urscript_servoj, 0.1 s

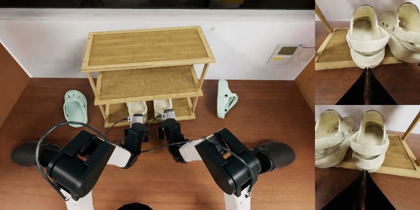R joints 33 117 50 37 17 10, 438 -16 39, 85 21 -49, 24 -97 0, 2. L joints -27 110 38 39 -25 -14, 416 113 36, 86 3 -50, 2 -100 -1, 2. Camera -11 9 786, 59 1 -80, 2 -100 0
servoj([0.5759, 2.0469, 0.8652, 0.6472, 0.2916, 0.1683]) # right
rq_move(248) # right
servoj([-0.4728, 1.9282, 0.6567, 0.6856, -0.4367, -0.2414]) # left
rq_move(249) # left

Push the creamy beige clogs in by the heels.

servoj([0.5284, 2.1056, 0.9960, 0.5938, 0.2333, 0.1385]) # right
rq_move(249) # right
servoj([-0.4028, 1.9802, 0.7663, 0.6624, -0.3588, -0.1994]) # left
rq_move(251) # left
